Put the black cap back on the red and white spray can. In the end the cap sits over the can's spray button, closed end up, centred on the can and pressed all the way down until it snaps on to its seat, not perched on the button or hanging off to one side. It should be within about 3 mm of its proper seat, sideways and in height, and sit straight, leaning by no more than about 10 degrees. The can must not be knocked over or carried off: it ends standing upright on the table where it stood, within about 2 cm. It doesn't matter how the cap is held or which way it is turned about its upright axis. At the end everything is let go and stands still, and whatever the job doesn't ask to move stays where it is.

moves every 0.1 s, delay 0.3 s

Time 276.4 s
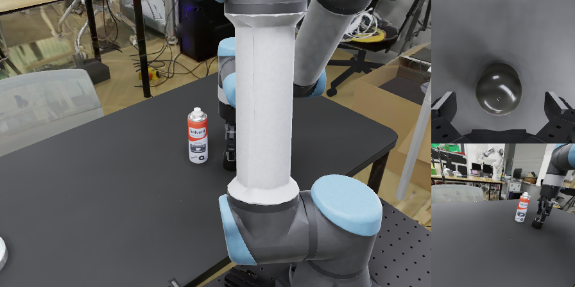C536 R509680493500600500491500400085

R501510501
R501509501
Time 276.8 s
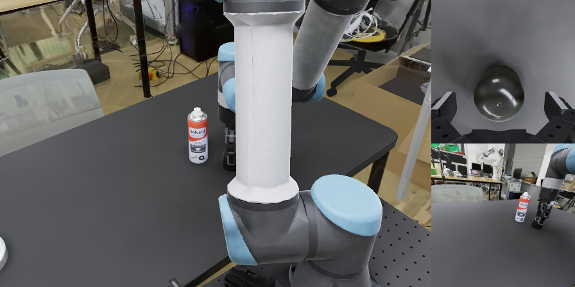C536 R509683493500600500491500400085

R502507501
R501507501
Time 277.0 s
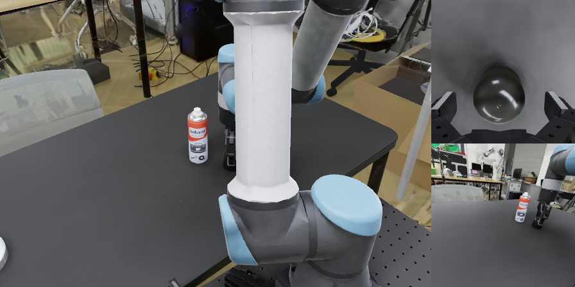C536 R509684493500600500491500400085

R501506501
R501506501
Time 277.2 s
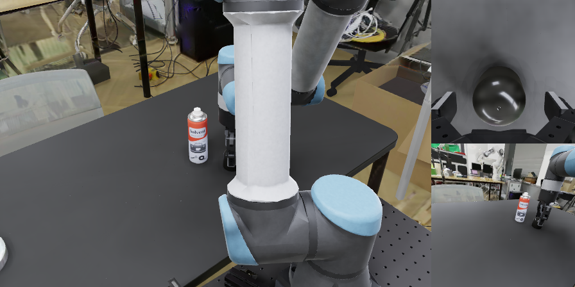C536 R509684493500600500491500400085

R501505501
R501505501
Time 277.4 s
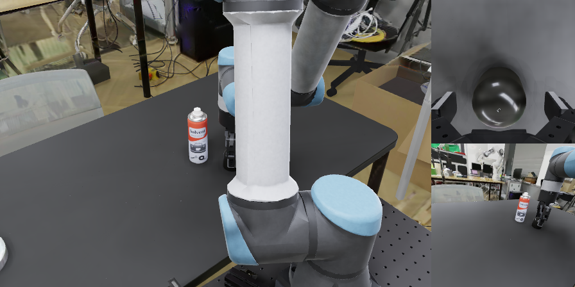C536 R509685493500600500491500400085

R501505501
R501505501
